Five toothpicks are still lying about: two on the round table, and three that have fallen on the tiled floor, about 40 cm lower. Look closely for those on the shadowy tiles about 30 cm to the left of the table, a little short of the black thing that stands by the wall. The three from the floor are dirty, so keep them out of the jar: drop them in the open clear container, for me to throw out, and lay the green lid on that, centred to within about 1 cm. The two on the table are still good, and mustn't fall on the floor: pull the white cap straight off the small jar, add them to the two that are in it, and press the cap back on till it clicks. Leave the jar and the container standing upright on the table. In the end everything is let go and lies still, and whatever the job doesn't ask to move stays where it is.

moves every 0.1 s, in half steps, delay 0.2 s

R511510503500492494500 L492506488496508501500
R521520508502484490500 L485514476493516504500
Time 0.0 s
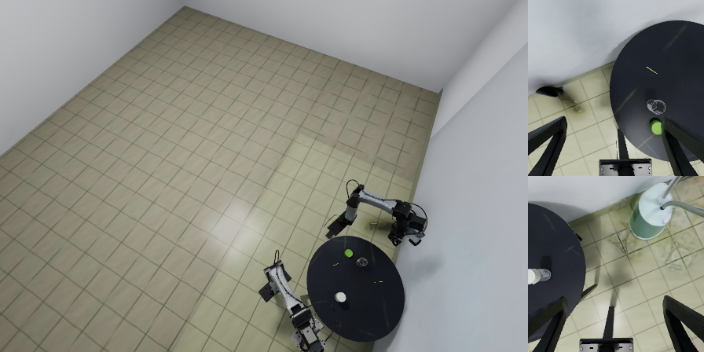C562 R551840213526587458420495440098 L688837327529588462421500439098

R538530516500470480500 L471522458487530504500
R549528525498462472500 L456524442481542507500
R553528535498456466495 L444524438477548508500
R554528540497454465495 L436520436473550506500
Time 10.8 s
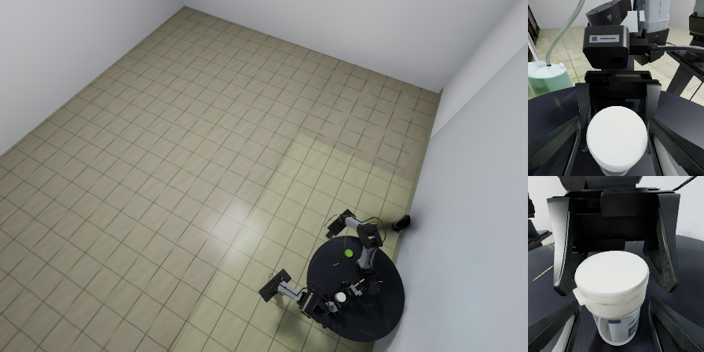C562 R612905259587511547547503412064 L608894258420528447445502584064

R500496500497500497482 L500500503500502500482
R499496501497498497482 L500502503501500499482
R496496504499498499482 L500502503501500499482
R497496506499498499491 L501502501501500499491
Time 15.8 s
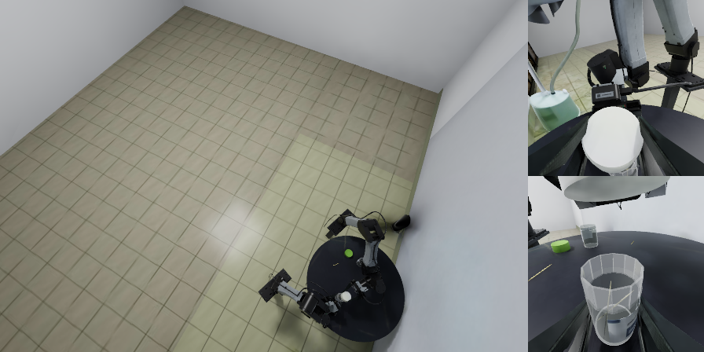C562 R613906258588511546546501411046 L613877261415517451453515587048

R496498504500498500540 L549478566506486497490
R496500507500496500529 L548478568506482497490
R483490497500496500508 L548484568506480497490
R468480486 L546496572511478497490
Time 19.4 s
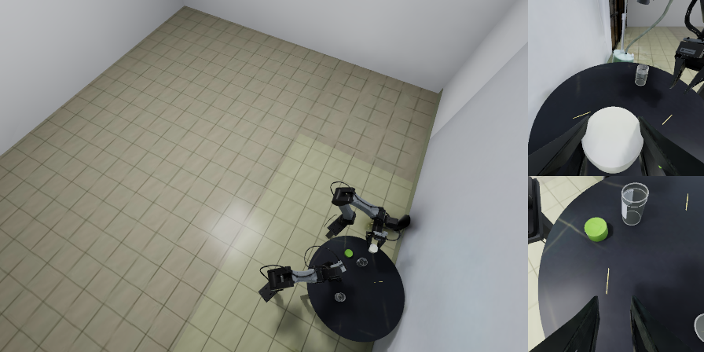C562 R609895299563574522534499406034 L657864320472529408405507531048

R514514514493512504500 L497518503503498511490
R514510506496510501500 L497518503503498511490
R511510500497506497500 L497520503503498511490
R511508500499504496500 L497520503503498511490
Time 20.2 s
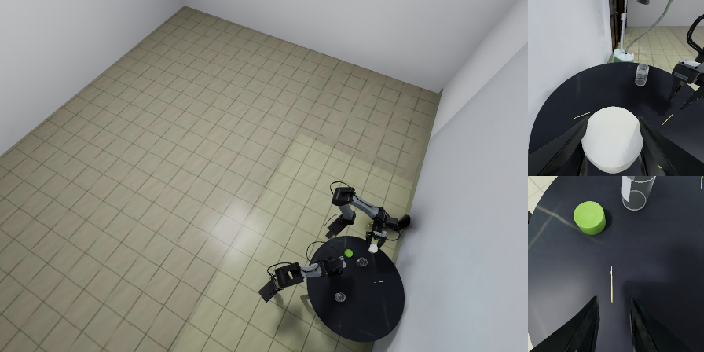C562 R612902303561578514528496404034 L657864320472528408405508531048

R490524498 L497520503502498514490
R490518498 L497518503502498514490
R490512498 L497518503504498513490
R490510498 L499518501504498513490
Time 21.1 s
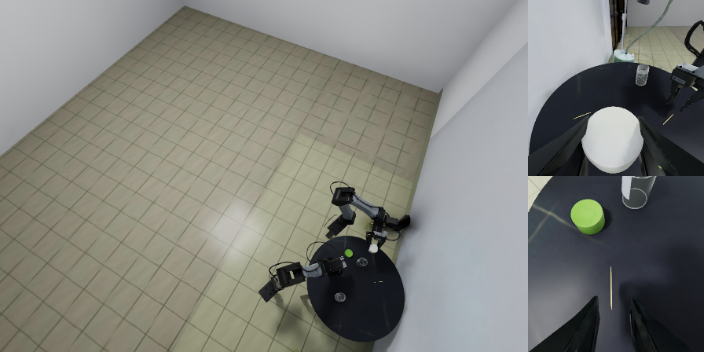C562 R612904303561578514528496404034 L657864320472528408405508531048

R496504498 L497520503502498514490
R497504500 L497518503502498514490
R497504500 L497518503502498514490
R494504500 L499514501503500511490
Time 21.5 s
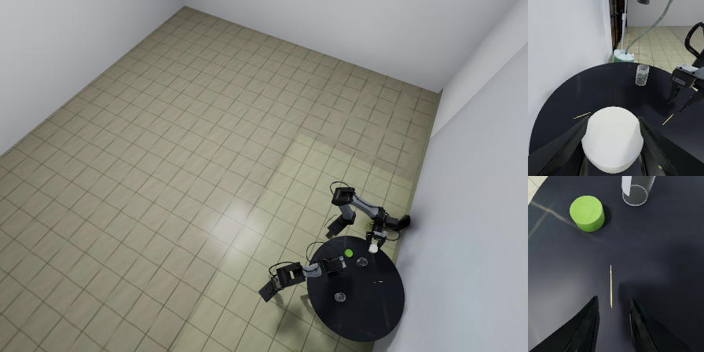C562 R611905303561578514528496404034 L657865320472528408405507531048

R496504498 L499514501503500511490
R496504498 L499514501503500509490
R494504500 L499512501503500509490
R494504500 L499512501503500509490
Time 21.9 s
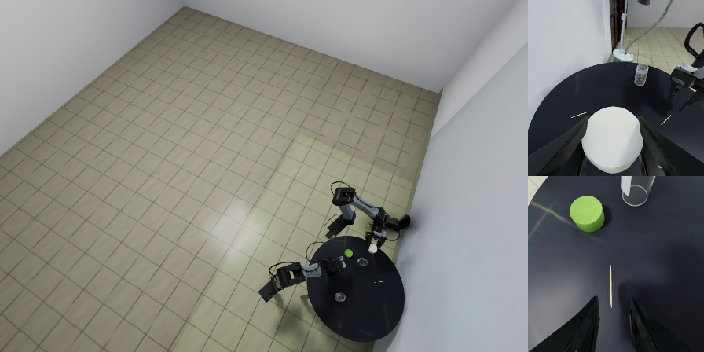C562 R611905303561578514528496404034 L657865320472528408405505531048

R496504498 L499510501501500507490
R496504498 L499510501501500507490
R496504498 L499510501501500507490
R496504498 L499510501501500507490
R494504500 L499510501501500507490
R496504498 L499510501501500507490
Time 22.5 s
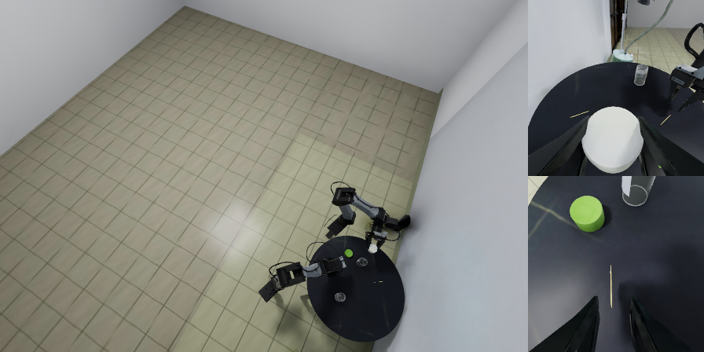C562 R611905302560578514528496404034 L657865320472528408405505531048

R497500500 L499510501501500507490
L499508501
L499504501
hold
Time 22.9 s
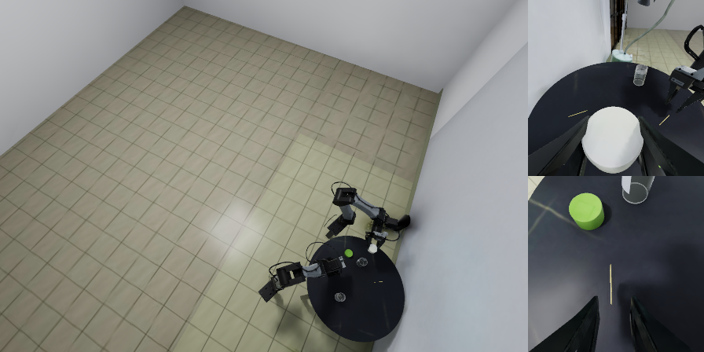C562 R611905302560579514528496404034 L657866320471528408405502531048

hold
hold
R501504504
R503508506
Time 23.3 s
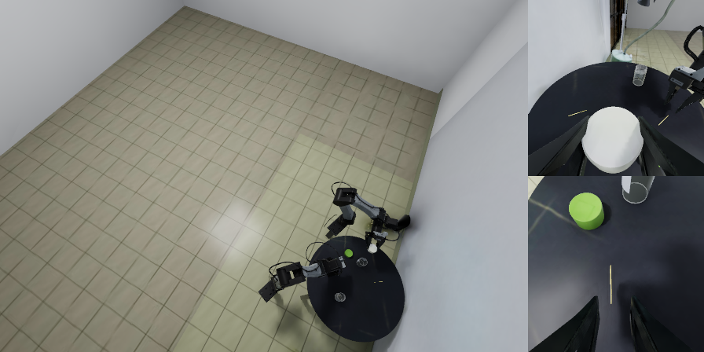C562 R611905302560579514528496404034 L657866321471528408405502531048

R504514507
R503522506
R501524504500498503500
R501522504
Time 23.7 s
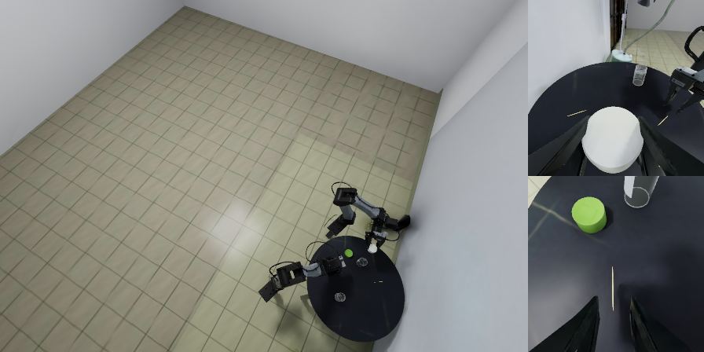C562 R612906304562578514528495404034 L657866321471528408405502531048

R501522504
R498524504
R497522503
R497524503
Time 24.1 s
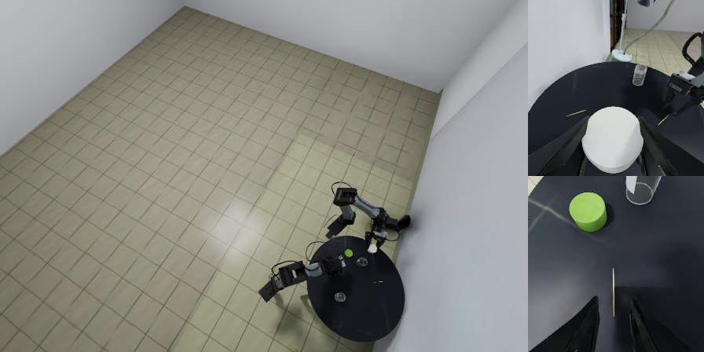C562 R612908304562577515529495404034 L657867321471528408405502531048

R497524503
R497522503
R496524501
R499522501
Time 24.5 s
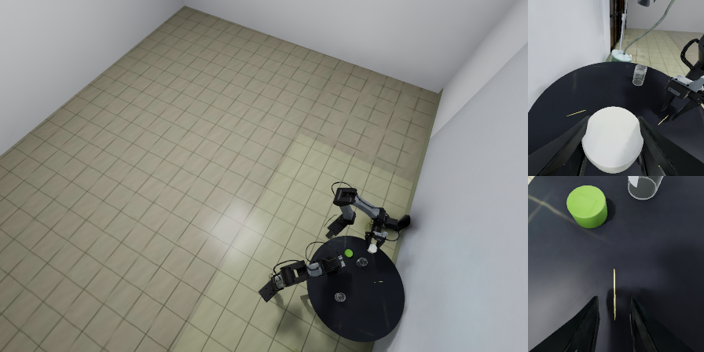C562 R612911304561578515529495404034 L657867321471528408405501531048

R497526500
R497526500
R497520500
R494518500498500504500
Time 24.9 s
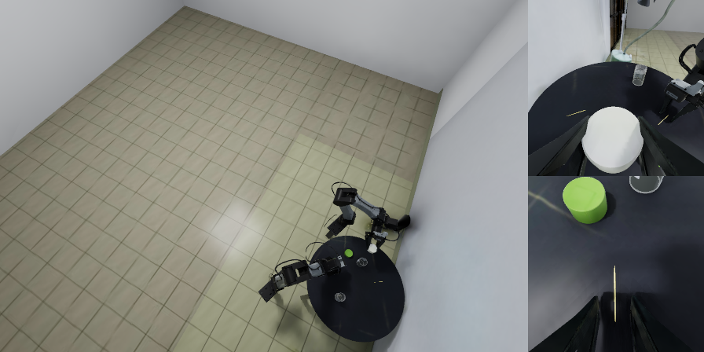C562 R612914305562577515529495404034 L657867321471528408405501531048

R493518498
R490520498498500507500
R487526495497500508500
R500500500500500500500
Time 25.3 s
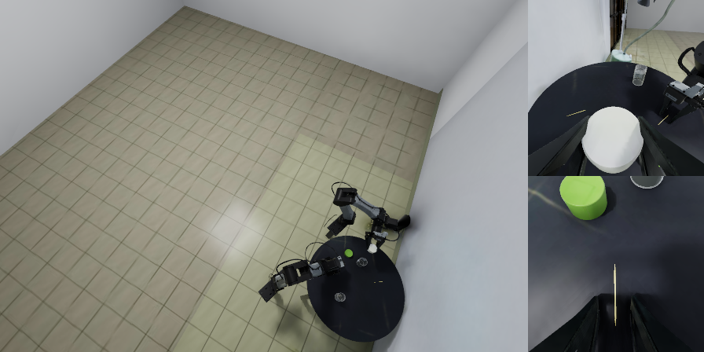C562 R612914305562577515529495404034 L657867321471528408405501531048

hold
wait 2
R500502500500500500466
R500502500500500500466
R499502499500500500491
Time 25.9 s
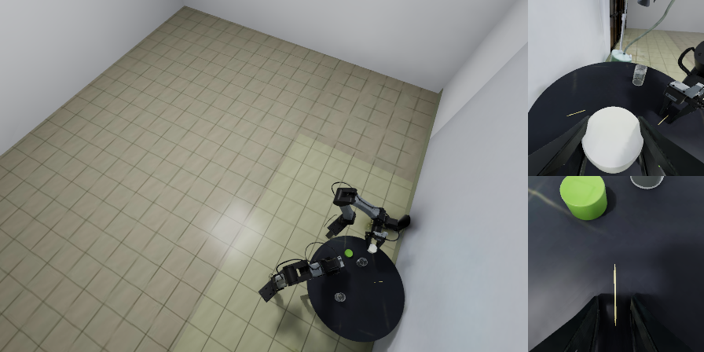C562 R612914305562577515529495404005 L657867321471528408405501531048

hold
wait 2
R499468499
R499432499
R507414496494498500500
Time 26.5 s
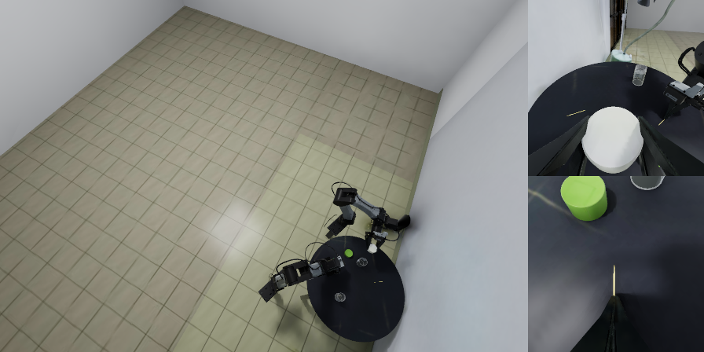C562 R612914305561578515529495404000 L657867321471528408405501531048

R528404495493496493500
R540406484482488492500
R533414468472482496500
R532418458465478498500
